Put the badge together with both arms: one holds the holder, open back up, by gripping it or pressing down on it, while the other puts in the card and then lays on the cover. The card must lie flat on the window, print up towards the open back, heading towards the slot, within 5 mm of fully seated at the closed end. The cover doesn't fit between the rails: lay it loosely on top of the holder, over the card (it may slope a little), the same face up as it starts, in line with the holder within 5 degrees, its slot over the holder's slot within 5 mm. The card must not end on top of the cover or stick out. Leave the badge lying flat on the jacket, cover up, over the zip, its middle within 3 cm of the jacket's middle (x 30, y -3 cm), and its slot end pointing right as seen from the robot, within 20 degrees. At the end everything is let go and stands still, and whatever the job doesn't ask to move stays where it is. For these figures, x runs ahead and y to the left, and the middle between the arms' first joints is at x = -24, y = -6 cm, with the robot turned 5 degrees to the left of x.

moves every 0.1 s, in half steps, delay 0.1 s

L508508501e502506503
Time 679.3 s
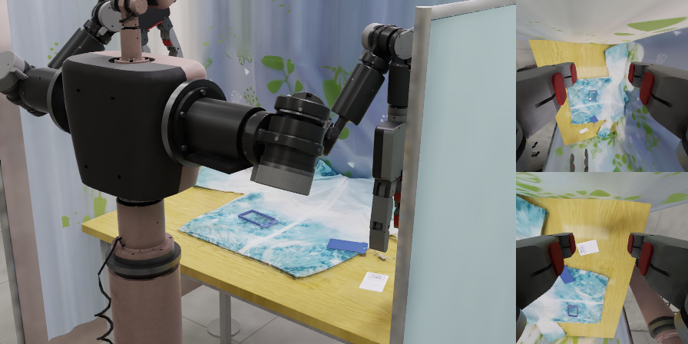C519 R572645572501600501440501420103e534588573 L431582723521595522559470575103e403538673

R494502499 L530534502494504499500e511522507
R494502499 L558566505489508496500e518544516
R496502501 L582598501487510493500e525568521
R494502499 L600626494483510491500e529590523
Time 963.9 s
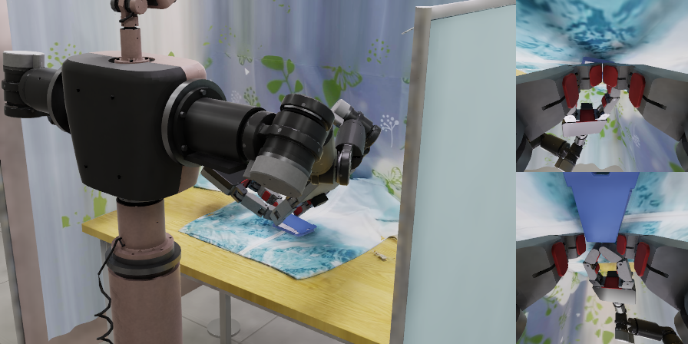C519 R520677675454571553425501434058e540603566 L518678679576550459548500588003e402602680

R496502501
R497500502
R497502502
R497502502e513498497
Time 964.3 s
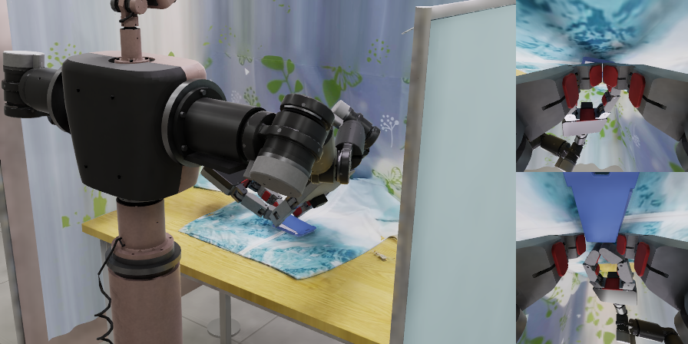C519 R519678675454572552425500434058e541602567 L518678679576550459548500588003e402602680

Re515498496
R502504499
hold
hold
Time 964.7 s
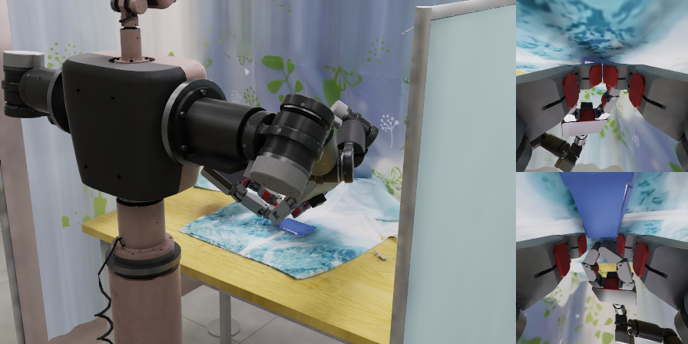C519 R519677676454572552425501433058e542602566 L518678680576550459548500588003e402602680

hold
hold
hold
hold
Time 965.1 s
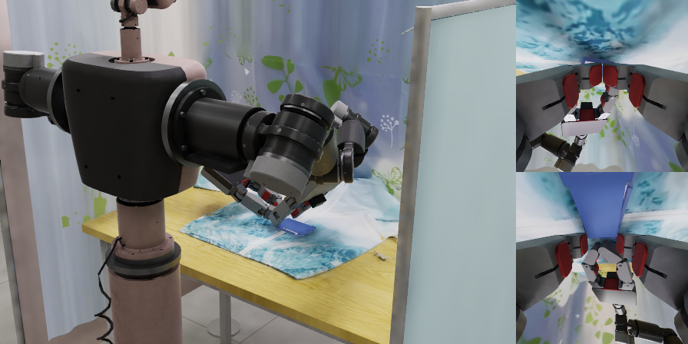C519 R519677676454572552425501434058e542602566 L518678680576550459548500588003e402602680

hold
hold
hold
hold
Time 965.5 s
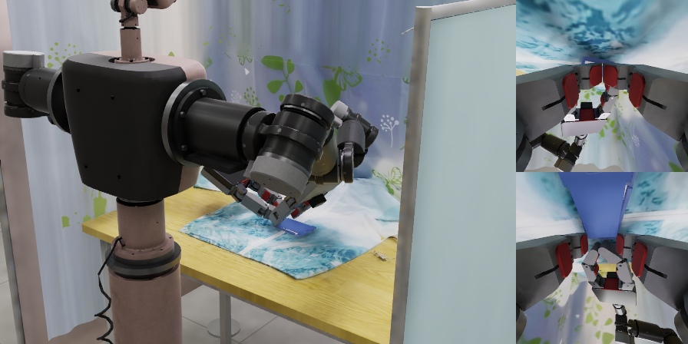C519 R519677676454572552425501434057e542602566 L518678680576550459547500588003e402602680

hold
hold
hold
hold
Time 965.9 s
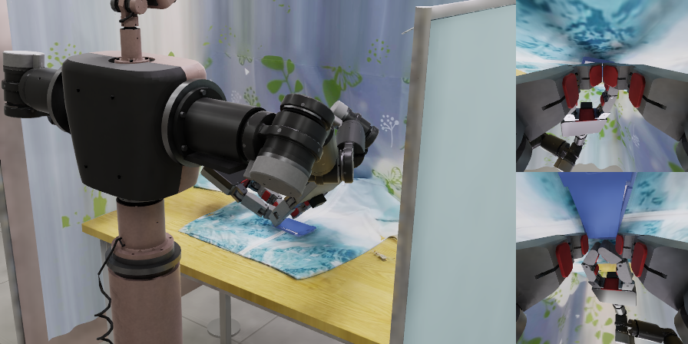C519 R519677676454572552425501434057e542602566 L518678680576550459547500588003e402602680

hold
hold
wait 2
R511480488
R524458476
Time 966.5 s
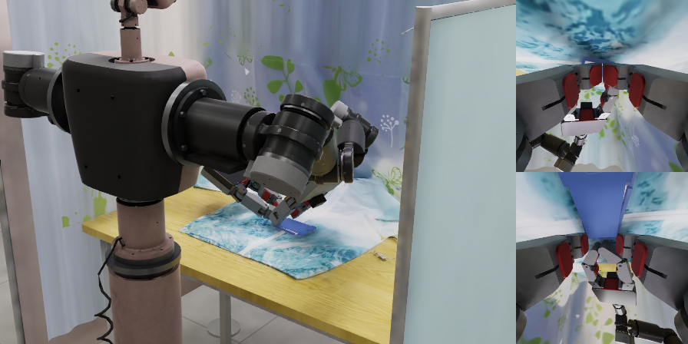C519 R519676675454572552425501433057e542602566 L518678680576550459547500588003e402602680

R525470477
R519490482
R515496483
R513494484
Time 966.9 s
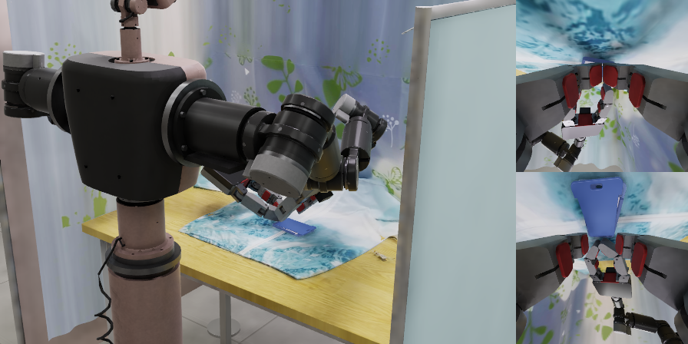C519 R523671671454572552426501433057e544605563 L518678680576550459547500588003e402602680

R513496484
R513498487
R508498491
R507498492500502500500
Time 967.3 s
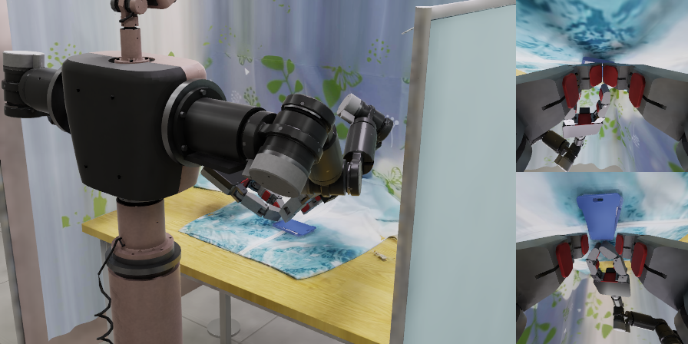C519 R526671668454572552425501433057e545607561 L518678680576550459547500588003e402602680

R508500491
R508500491
R507500492
R507500492
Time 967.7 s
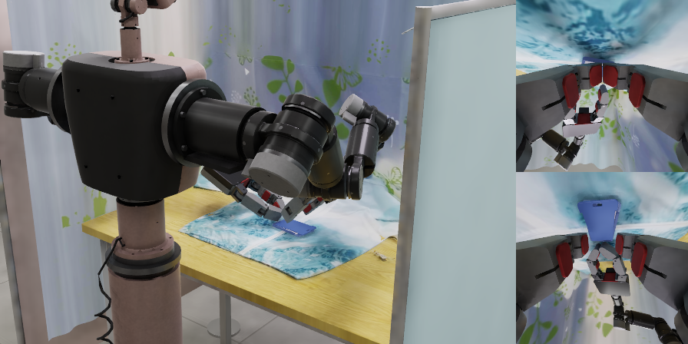C519 R527670666454572553425501434057e546609560 L518678680576550459547500588003e402602680

R508500494
R506500495
R503500495500502500500
R503500495
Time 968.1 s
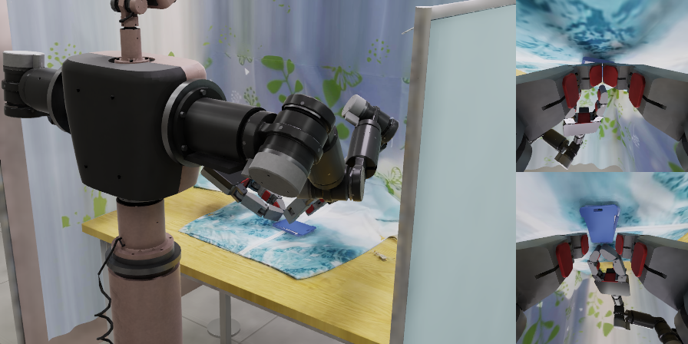C519 R528670665454572553425501434057e546609559 L518678680576550459547500588003e402602680

R503502495
R505500496
R503500498
R503500498
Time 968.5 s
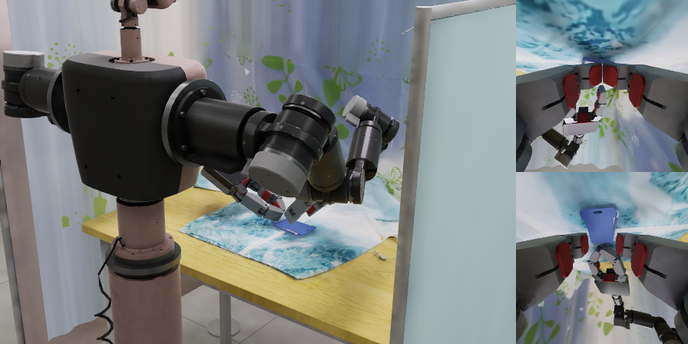C519 R529670664455572553424501435057e546610559 L518678680576550459547500588003e402602680

R502500496
R502500496
R505500496
R505500496
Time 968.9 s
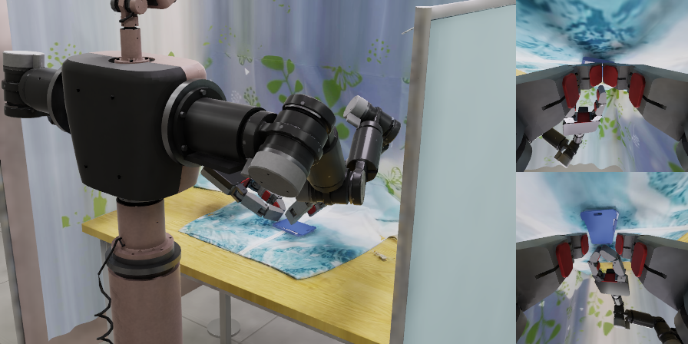C519 R530670664455572553424501435057e546611558 L518678680576550459547500588003e402602680

R503500498
R503500498
R502500496
hold
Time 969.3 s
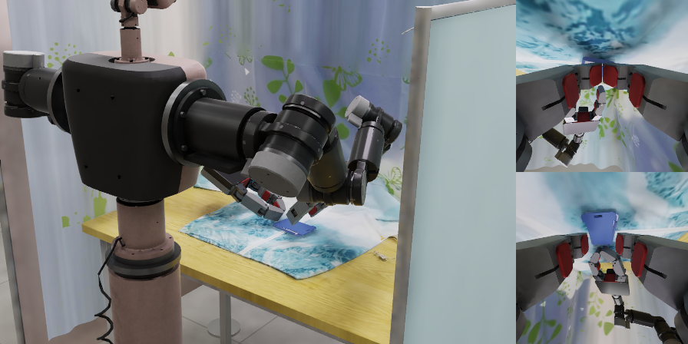C519 R530670663455572553424500435057e547611558 L518678680576550459547500588003e402602680

hold
hold
hold
R500506497498502501540
R499510498498502501540 L502500499
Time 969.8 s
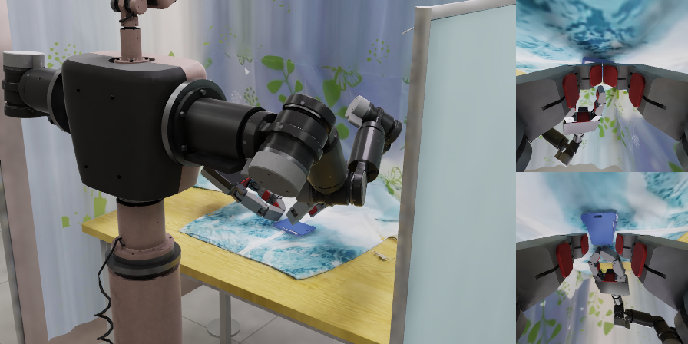C519 R530670663455572553424500435069e547611558 L518678680576550459547500588003e402602680

R498512497498500501523
R498510497498500501510 L502500499
R499510498 L502500499
R499510498 L503500498
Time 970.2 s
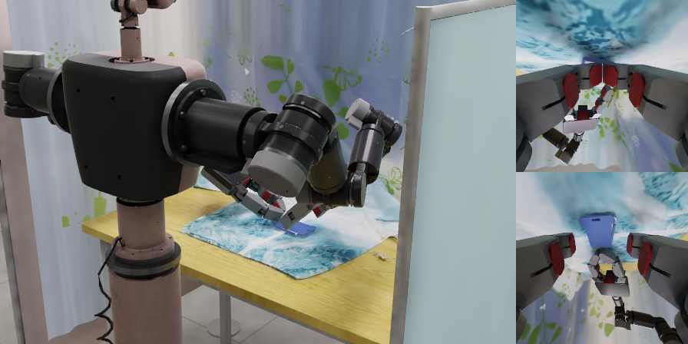C519 R530672662455572553424499435105e547612557 L518678680576550459547500588003e402602680

R499508498 L503500498500500500505
R497508500 L502500499500500500505
R497508500
R499506498
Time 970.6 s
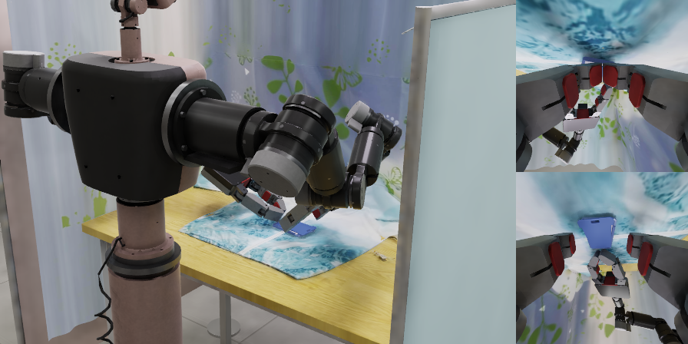C519 R530674662454572553423499436105e546612557 L518678679576550459548500588003e402602680

R499506498
R499506498 L499502498
R499504498498500501500
hold
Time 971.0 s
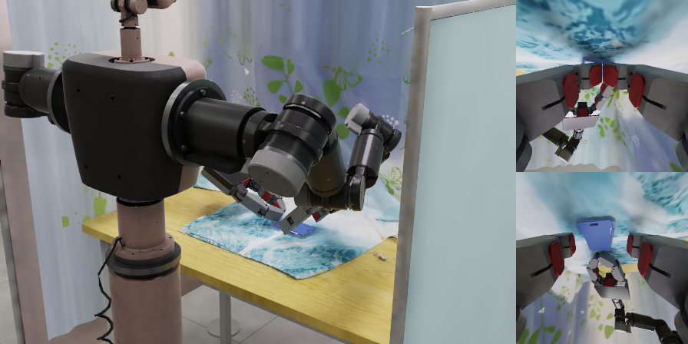C519 R529676661454572552423498436105e546613557 L518678679576550459548500588003e402602680

R500504500
R500504500
R500504500
R500504500
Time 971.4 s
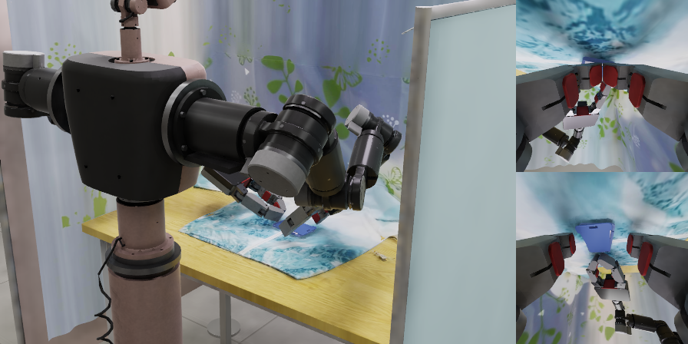C519 R529677661454572552423498436105e546613557 L518678679576550459548500588003e402602680

R500506500
R500504500
R500504500
R500504500
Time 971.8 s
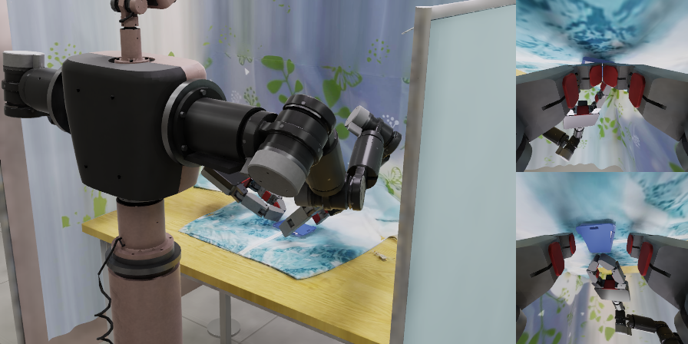C519 R530677662454572552423498436105e546613557 L518678679576550459548500588003e402602680

hold
hold
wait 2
R499502498
R499502496
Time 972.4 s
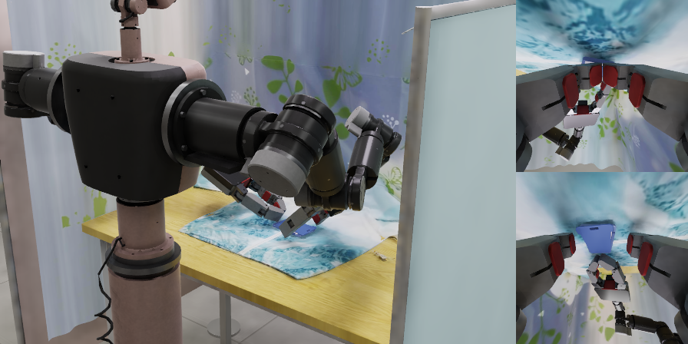C519 R529678661454572552423498436105e546613557 L518678679576550459548500588003e402602680

R499502496
R498502497
R498502497
R499500496
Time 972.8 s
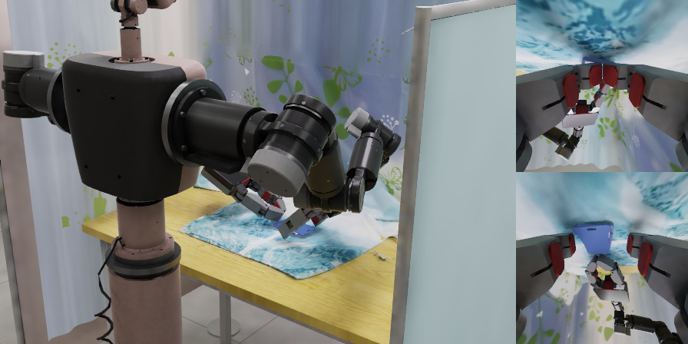C519 R529678661454572552424498435105e546614556 L518678679576550459548500588003e402602680

R499500496
hold
R498502497
R498500497
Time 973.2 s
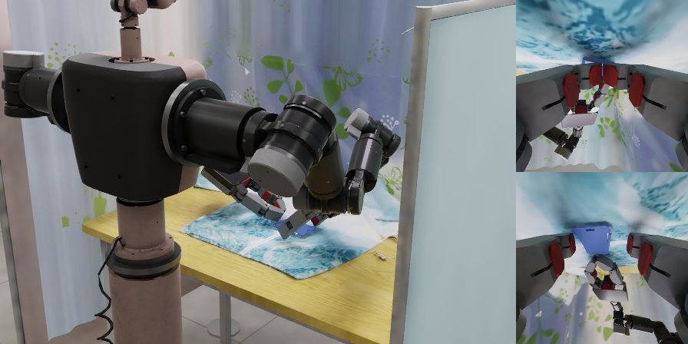C519 R528678660454572552424498435105e545615555 L518678679576550459548500588003e402602680

R495500497
R496500498
R498500497
R498500497
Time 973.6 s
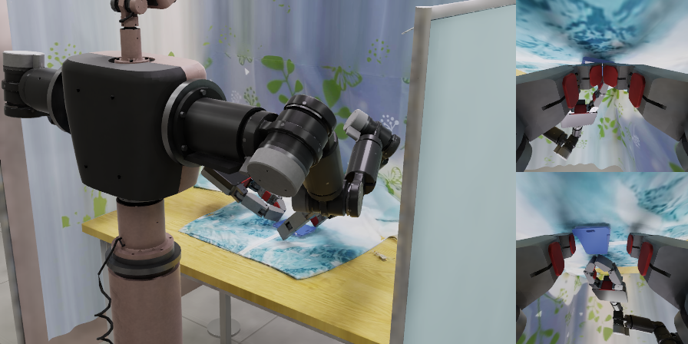C519 R528678659454572552424498435105e545616555 L518678679576550459548500588003e402602680

R498500497
R498500497
hold
hold
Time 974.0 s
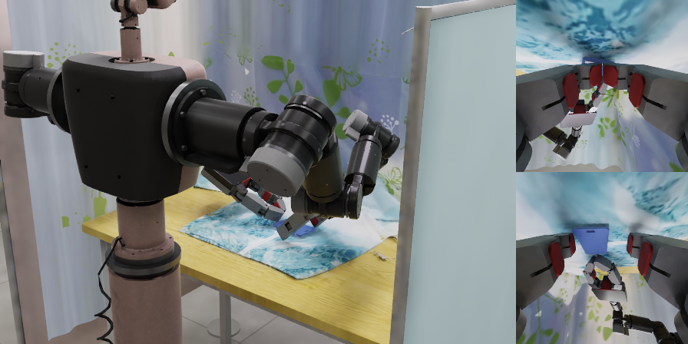C519 R528678659454572552424498436105e544616554 L518678679576550459548500588003e402602680

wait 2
R510498497
R521494491
R522496483
R519496479
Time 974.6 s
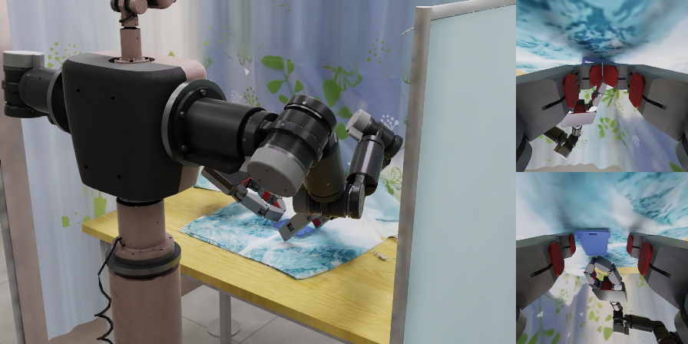C519 R530678657454572552424497436105e545616554 L518678679576550459548500588003e402602680

R512498486
R503500485
R497500480
R496502482
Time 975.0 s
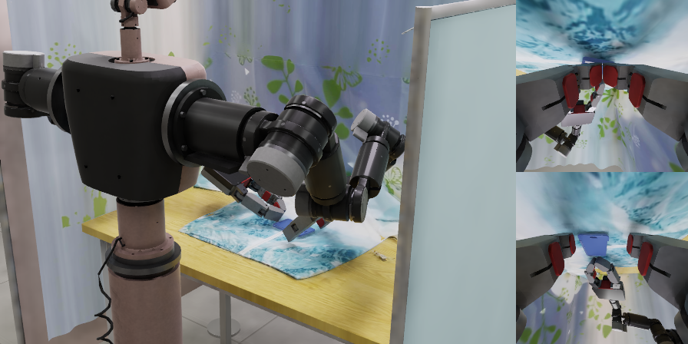C519 R531677653454572552424498435105e546618551 L518678679576550459548500588003e402602680

R494502487
R490502487
R489502486
R491500489
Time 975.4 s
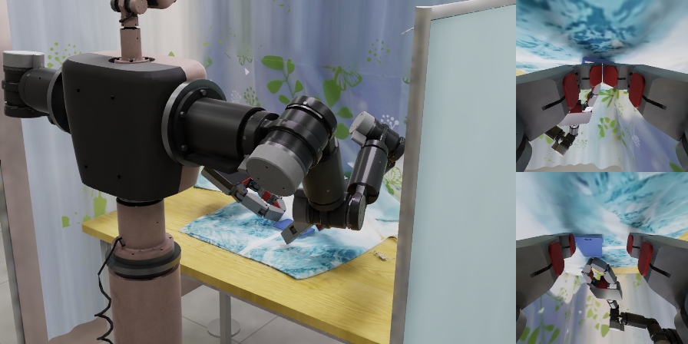C519 R530677651454572552424498435105e545621549 L518678679576550459548500588003e402602680

R491500492
R491500492
R491502492
R492502493
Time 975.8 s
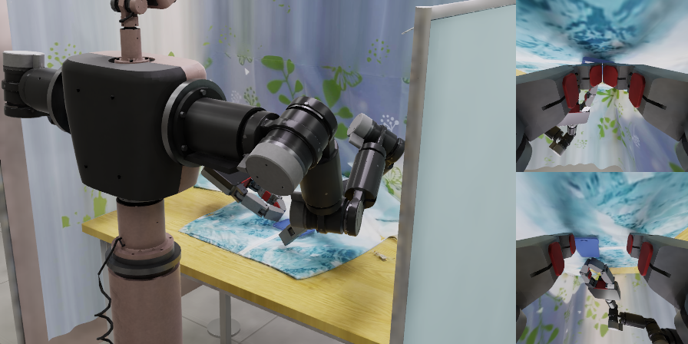C519 R529677648454572552423498436105e543623548 L518678679576550459548500588003e402602680

R492500496
R493500495
R495502497
R493502498
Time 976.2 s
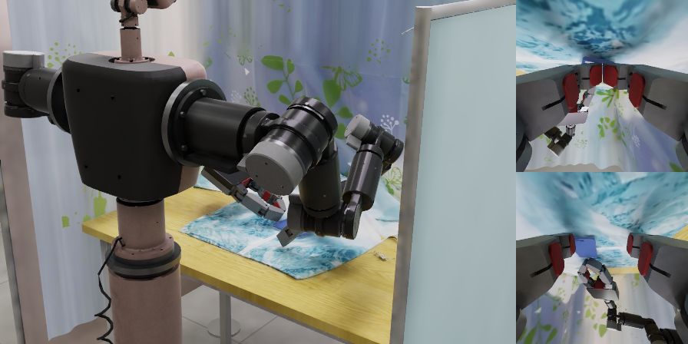C519 R527678647454572552423498436105e542624547 L518678679576550459548500588003e402602680

R493500501
R493500501
R494502499
R496502498
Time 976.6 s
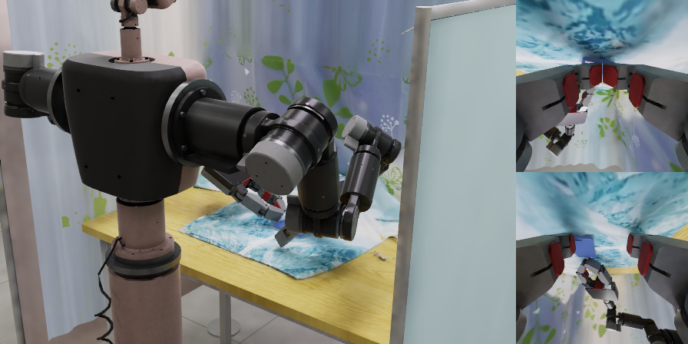C519 R526678647454572552423498436105e541625547 L518678679576550459548500588003e402602680

R494500499
R494500499
R496500501
R497502500
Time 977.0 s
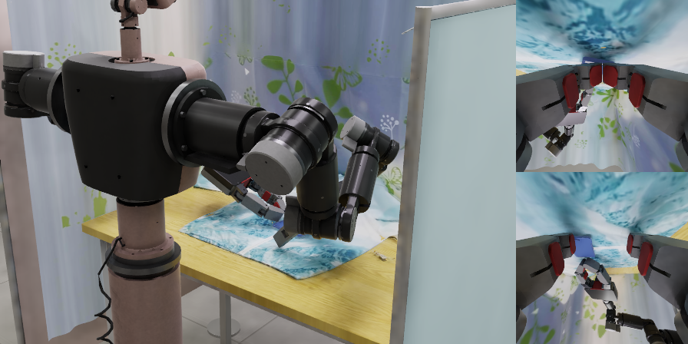C519 R525678647454572552424498436105e540625547 L518678679576550459548500588003e402602680

R496500501
R497500502
R497500502
R497500502
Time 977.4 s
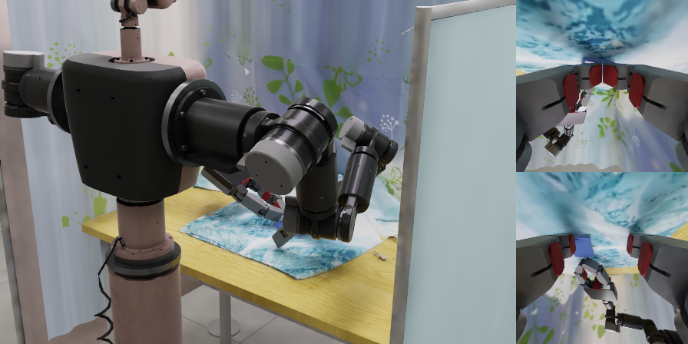C519 R524678648454572552424498436105e540626547 L518678679576550459548500588003e402602680

R497500502
hold
hold
hold
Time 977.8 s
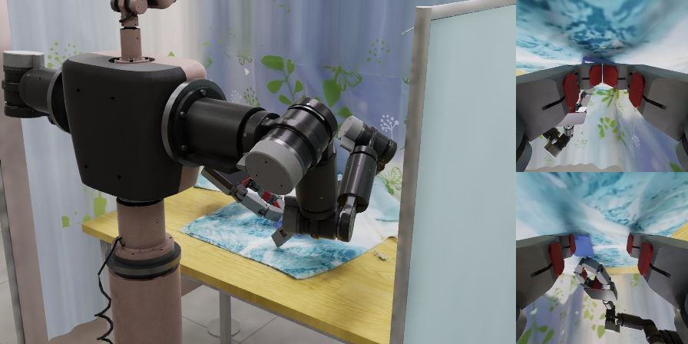C519 R524678648454572552424498436105e540625547 L518678679576550459548500588003e402602680

hold
R498500501
R497500502
R495500504
R495500504
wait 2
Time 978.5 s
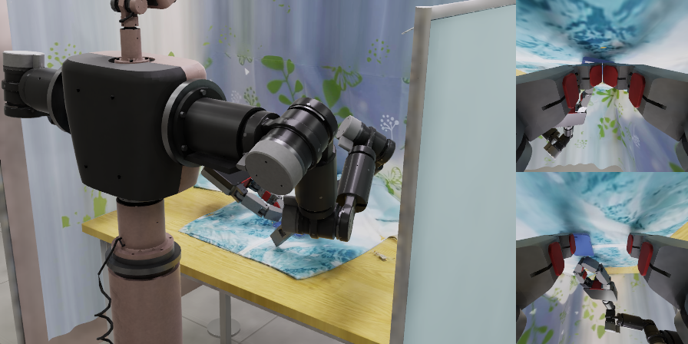C519 R523678649454572552424498436105e539625548 L518678679576550459548500588003e402602680

hold
hold
R500500503
hold
hold
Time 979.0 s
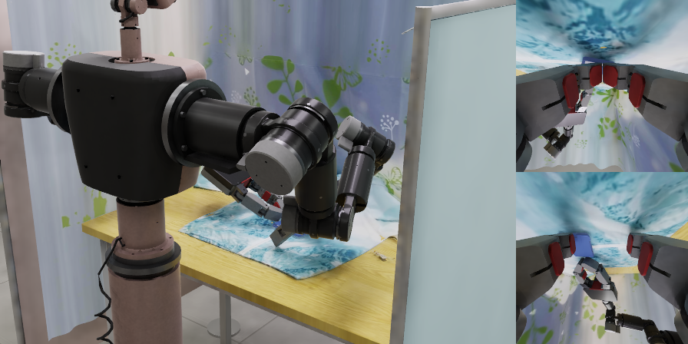C519 R523678649454572552424498436105e539625548 L518678679576550459548500588003e402602680

hold
R503498498
R507498492
R511488491499500498500 L500498500
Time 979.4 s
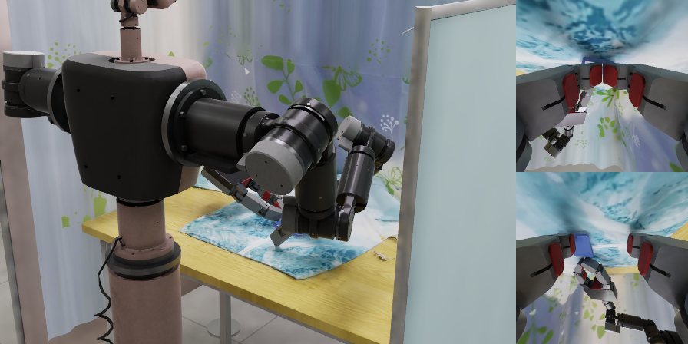C519 R523678648454572552424498435106e540625548 L518678679576550459548500588003e402602680

R512480493498500497500
R513474497498500497500 L500498500
R510480497
R509482505494500492500 L500498500
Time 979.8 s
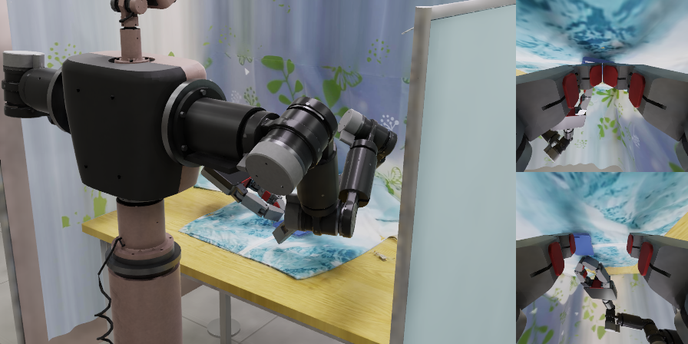C519 R525675647455574551424498435106e541623549 L518678679576550459547500588003e402602680

R509482511488502489500 L500496500
R508480517490502487500 L500496500
R506482513490500490500 L498496501
R503486510494500492500 L500496500
